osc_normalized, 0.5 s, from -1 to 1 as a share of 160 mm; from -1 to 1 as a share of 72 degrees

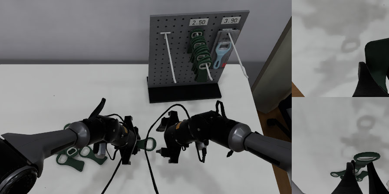R 283 -32 162, 19 41 -89, -98 4 -20, 59. L 294 46 105, 16 -35 -92, 98 -3 18, 30. Camera 7 23 844, 53 -1 -84, -1 -100 1

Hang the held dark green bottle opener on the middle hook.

[0.022, 0.144, -0.212, -0.007, 0.004, 0.008, -0.16, 0.000, 0.000, 0.000, 0.000, 0.000, 0.000, 0.67]
